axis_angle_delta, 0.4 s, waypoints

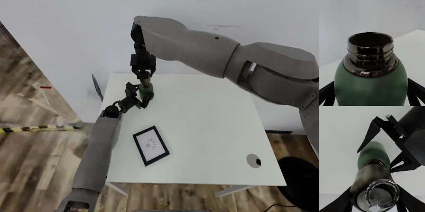R 683 126 174, 1 1 -100, -2 100 1, 53. L 693 132 56, 73 -68 -6, -68 -73 -1, 86. Camera 162 62 681, 57 0 -82, 0 -100 0

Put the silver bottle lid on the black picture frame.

right position: -8.0 -4.4 -0.9; rotation: -0.04 -0.02 -1.00 6.6; gripper: 1.2
left position: -0.6 0.7 0.1; rotation: -0.94 -0.34 -0.08 0.4; gripper: 9.0
